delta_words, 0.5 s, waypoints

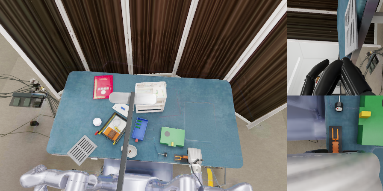R 298 1214 169, -30 95 3, 10 0 100, 29, tips -14 97 114, -32 118 142, -31 74 86, -43 74 67, -58 71 57. L -442 1271 93, -31 4 95, 6 100 -2, 23, tips 19 97 115, 44 113 140, 34 77 77, 47 83 63, 62 81 51. Camera 1320, 1 89 45, 100 -1 0

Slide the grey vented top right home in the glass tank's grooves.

R right 0 tipaway 0 open 4t500500500i500499500 L left 31 down 34 away 16 tipaway 1 cw 17 tipleft 1 open 5t500500499
